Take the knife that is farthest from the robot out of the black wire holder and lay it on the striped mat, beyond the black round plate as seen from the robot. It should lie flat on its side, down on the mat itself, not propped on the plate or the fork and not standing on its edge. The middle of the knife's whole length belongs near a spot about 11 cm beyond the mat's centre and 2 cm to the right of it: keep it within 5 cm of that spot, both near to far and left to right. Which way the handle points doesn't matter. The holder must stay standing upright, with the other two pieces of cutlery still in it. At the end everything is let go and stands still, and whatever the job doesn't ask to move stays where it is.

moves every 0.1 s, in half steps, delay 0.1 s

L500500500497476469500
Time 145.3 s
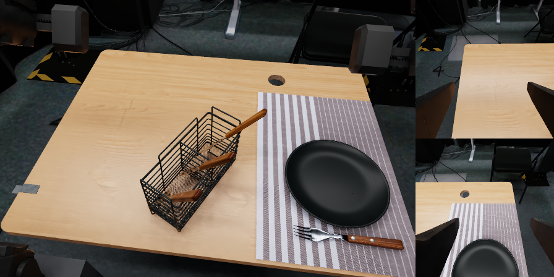C552 R577574347510564577599499488086 L439572364510565575599500487086

L500502500493450437500
L500500500491436421500
L500500500491438421500
L500500500492440424500
L500500500491438421500
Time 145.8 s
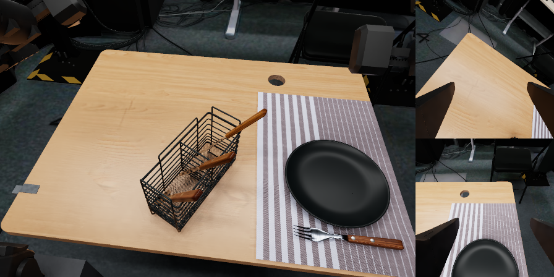C552 R577574347510564576599499488086 L437571365511565576582451530086

L500500500491438421500
L500500500492438422500
L502500501495462453500
L500500500497488486500
hold
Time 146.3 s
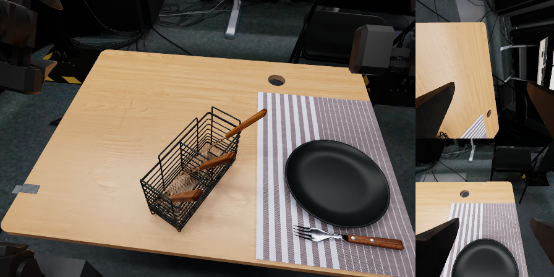C552 R577574347510564576599499488086 L436572364512564576523424560086

hold
hold
L507500503499500497500
L532500506493504491500
L566504513483506483500
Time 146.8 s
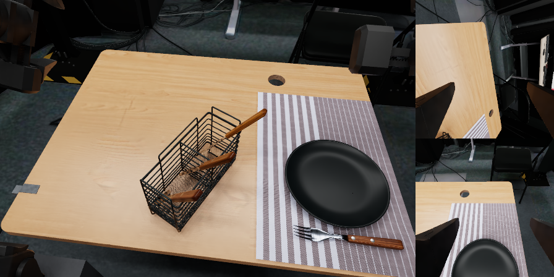C552 R577574347510564576599499488086 L437572365513564575525424561086

L598506513475508475500
L626508507466510471500
L649516499458510470500
L666522484451508472500
L673530466447506477500
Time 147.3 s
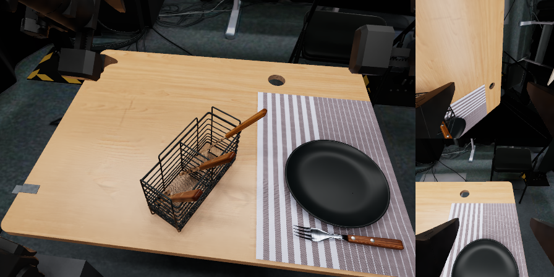C552 R577574347510564576599499488086 L466575366532578554515440578086

L670538445446504485500
L662540429447502492500
L647542418449500499500
L625540414455498504500
L599538419463498507500
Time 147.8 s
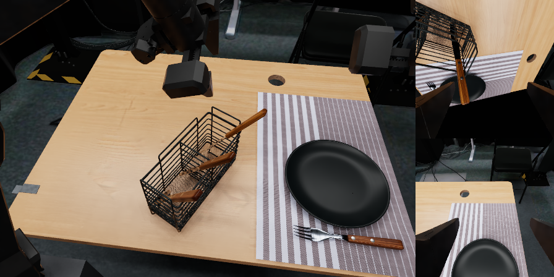C552 R577574347510564576599499488086 L506585350540591515512479597086

L571530436474498507500
L540518460485498505500
L515508484495500502500
hold
hold
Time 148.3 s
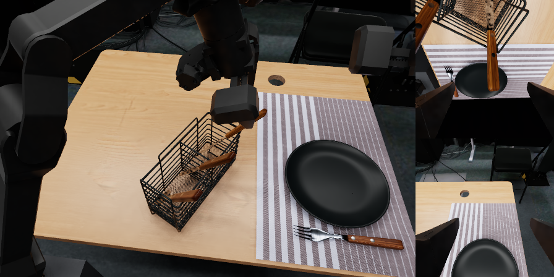C552 R577574347510564576599499488086 L518591339536593501511495599086

hold
hold
hold
L502508501498500499460
L506514502498502499460
L508520501497502501465
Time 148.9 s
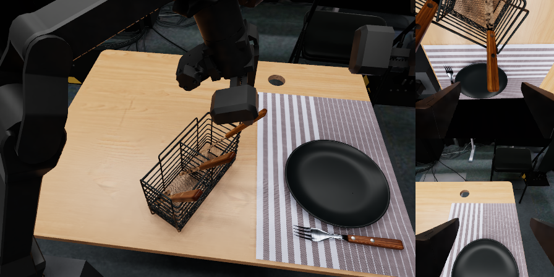C552 R577574347510564576599499488086 L519592339536593500511496599061

L508518501497502501486
L506514502497502501506
L506512502
L506510502497502501500
L504508501
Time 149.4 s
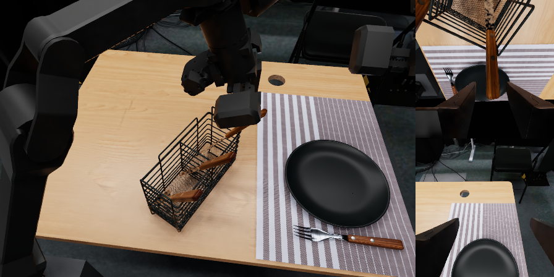C552 R577574347510564576599499488086 L520595339535594498513498599036

L504510501
L503508499
L503510499
L504508500497500501500
L504508500
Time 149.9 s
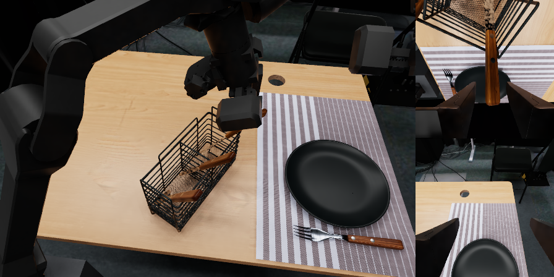C552 R577574347510564576599499488086 L521598340534594497513499599036

L504508500
L503508499
L503510499499502502500
L504510500
L504508500
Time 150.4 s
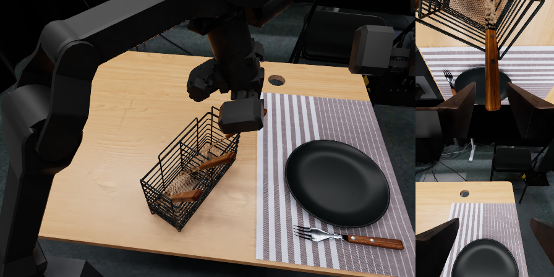C552 R577574347510564576599499488086 L522600340534594495514500599036

L502506501
L500506500497500501464
L500502500499500502464
L500498500500500500479
L500500500500500500486
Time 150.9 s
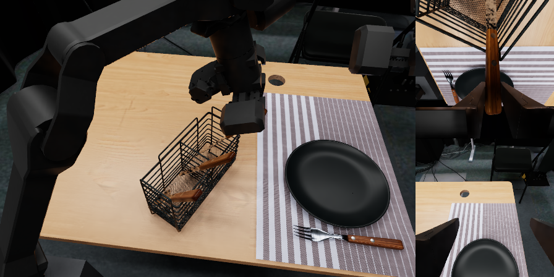C552 R577574347510564576599499488086 L522601339533594494514501599014

L500500500500500500486
L500500500500500500486
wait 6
L501488498501498496490
L501476496502498494490
L504468495504500491490
L502468494504500491490
L500470494504500491490
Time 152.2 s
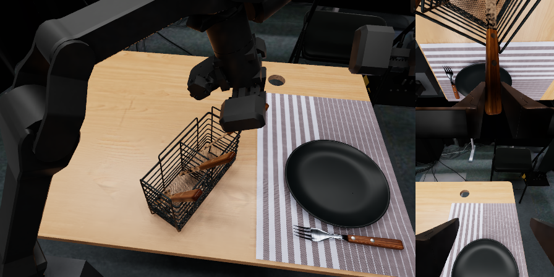C552 R577574347510564576599499488086 L523597339537593496514499599014

L500470496504498491490
L500470494501498492490
L502470494501498492490
L500468494504500491490
L500480496502500494490
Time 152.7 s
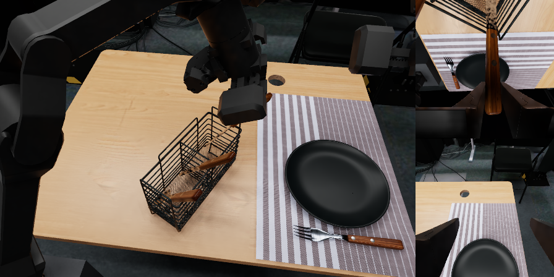C552 R577574347510564576599499488086 L523590338543590499512495599014

L499480497502500494490
L499474497503500493490
L496470494504500491490
L496468494504498491490
L496468494504498491490
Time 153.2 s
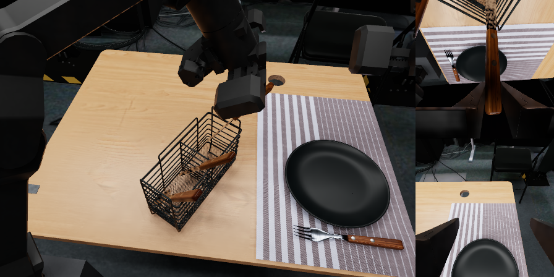C552 R577574347510564576599499488086 L522583337549587501512492599014

L497468497502498490490
L499480497502500494490
L497480497502500494490
L496474494503500493490
L493468497504500491490
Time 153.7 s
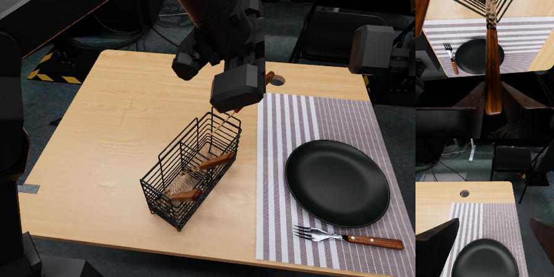C552 R577574347510564576599499488086 L522577336554584504511489599014

L493468495504500491490
L493470495501498492490
L493470495501498492490
L496470494503500493490
L494472493503500493490
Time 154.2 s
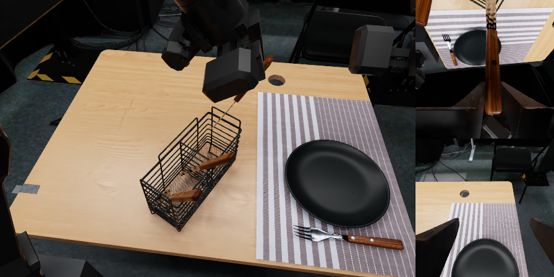C552 R577574347510564576599499488086 L520570335560580506509486599014

L493470497504500491490
L493472495503500493490
L493470497503498493490
L493468495503500493490
L493468495501500492490
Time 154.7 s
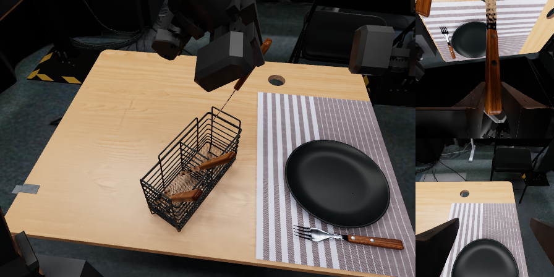C552 R577574347510564576599499488086 L519563334565576509507482598014

L493474495501500492490
L497488497532532500490
L498498499563564510490
L500500500578582514490
L500498500578584514490
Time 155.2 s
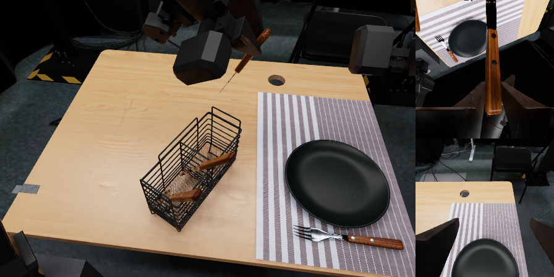C552 R577574347510564576599499488086 L518558334568573509541452578014

L501500498577582513490
L500498500577582511490
L501500498577582513490
L500500500577582513490
L500498500577582513490
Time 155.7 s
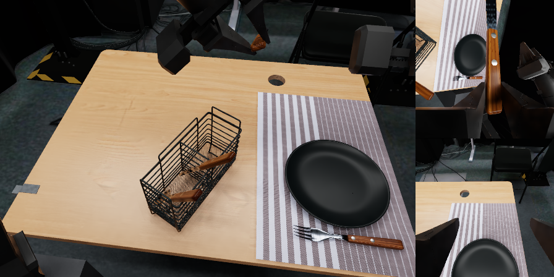C552 R577574347510564576599499488086 L520557333567574508574432502014

L500500500577582513490
L500498500546550508490
L501500498516518502490
hold
hold
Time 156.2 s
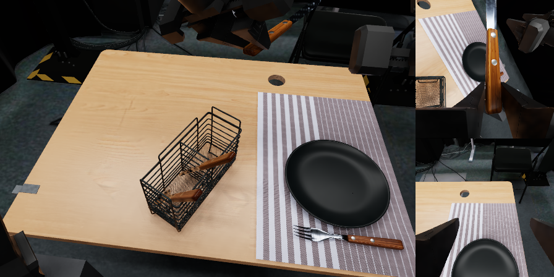C552 R577574347510564576599499488086 L521557332566574508565447446014

hold
hold
L506504507502502501490
L525526523507508503490
L551552546516516504490
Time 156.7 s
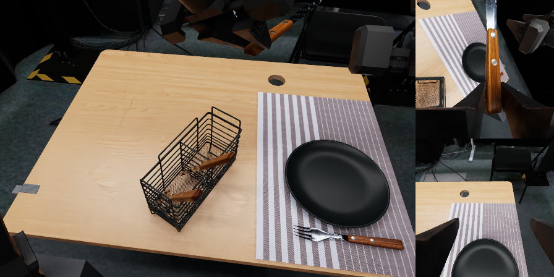C552 R577574347510564576599499488086 L522557333566574508565448444014

L571584565524524510490
L584612576530530512490
L588634582533536513490
L586654582535538514490
L581664573535538514490
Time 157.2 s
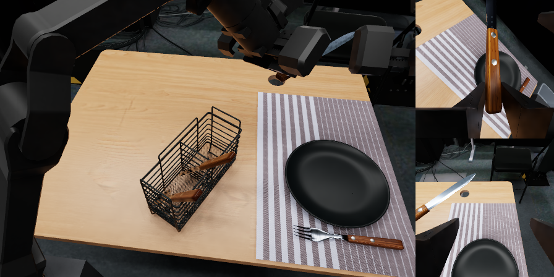C552 R577574347510564576599499488086 L541584349562578509551468420014

L570664562533538513490
L556656548529536514490
L540636535523530511490
L527604524520522508490
L516564515512514503490
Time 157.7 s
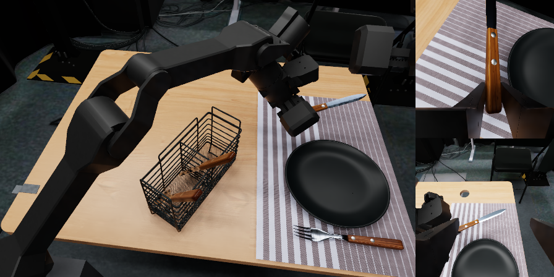C552 R577574347510564576599499488086 L554623360557582510525494403014

L507526505506506502490
L502504501
hold
hold
hold
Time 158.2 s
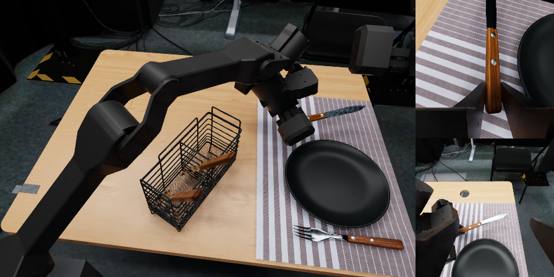C552 R577574347510564576599499488086 L555628361556582511521498402014

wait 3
L503506499
L503516499
L504516501
L502518501499500504490
L502514501
L504510501
L502510501
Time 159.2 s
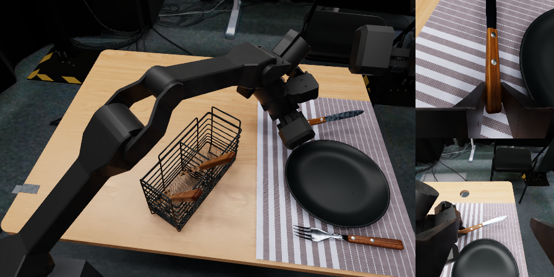C552 R577574347510564576599499488086 L556632361555583510521498402014

L502508501
L502510501
L499510502
L499510502499500502490
L499508502
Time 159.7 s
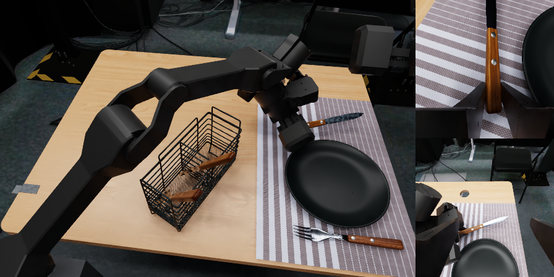C552 R577574347510564576599499488086 L557634361555583510521498402014

L503508499
L502510501
L502510501
L499512502
L499508502
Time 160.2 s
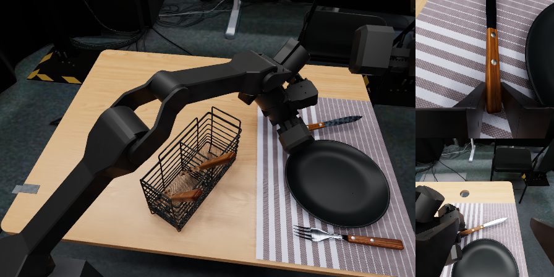C552 R577574347510564576599499488086 L557636361555583510521498402014

L499504502
hold
hold
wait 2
L501502498499500502516
L499500502499498502516
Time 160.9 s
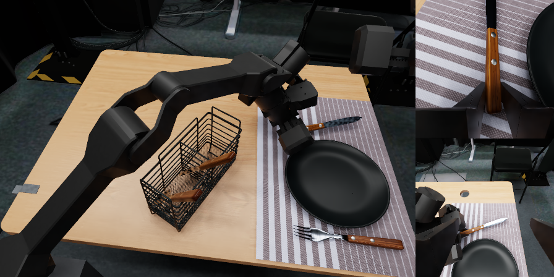C552 R577574347510564576599499488086 L557637362555583510521498402014

L500498500500500500515
hold
L497488497
L492474499
L490470498
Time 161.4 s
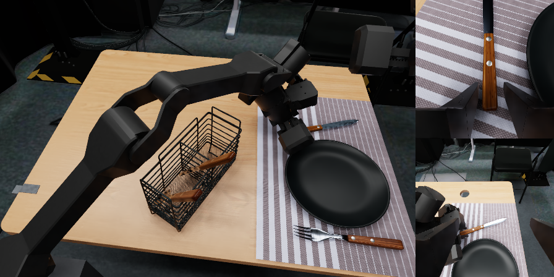C552 R577574347510564576599499488086 L557636361554583510521498402029

L490470498
L489472500
L494480500
L494480498
L493476497
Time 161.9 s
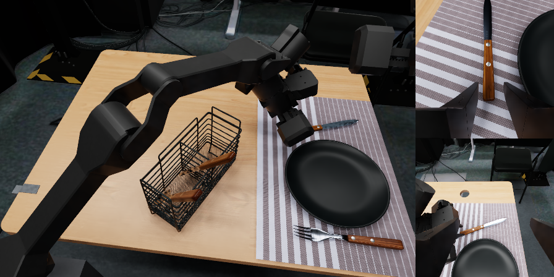C552 R577574347510564576599499488086 L555629361554583510521498402029

L490472498
L492470499
L490470498
L493476497
L496490500
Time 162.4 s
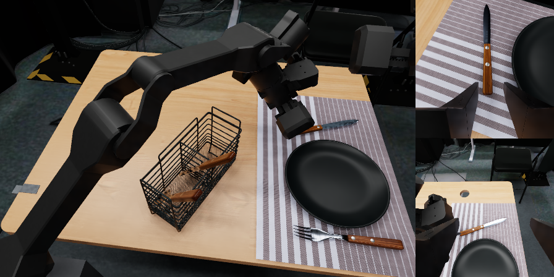C552 R577574347510564576599499488086 L553622361554583510521498402029

hold
hold
hold
hold
hold
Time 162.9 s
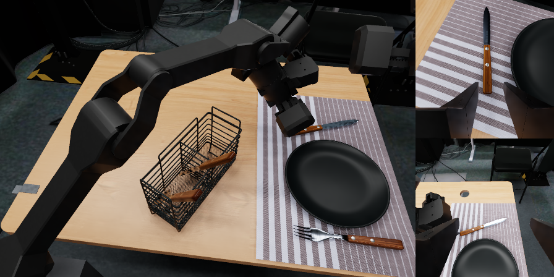C552 R577574347510564576599499488086 L553621361555583510521498402029

hold
hold
hold
hold
hold
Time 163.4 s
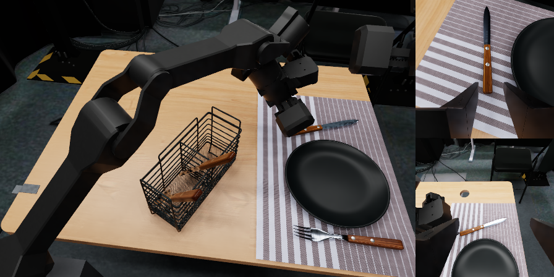C552 R577574347510564576599499488086 L552621361555583510521498402029

hold
hold
hold
hold
hold
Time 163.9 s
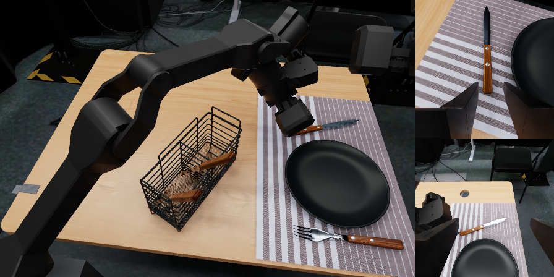C552 R577574347510564576599499488086 L552621361555583510521498402029

done
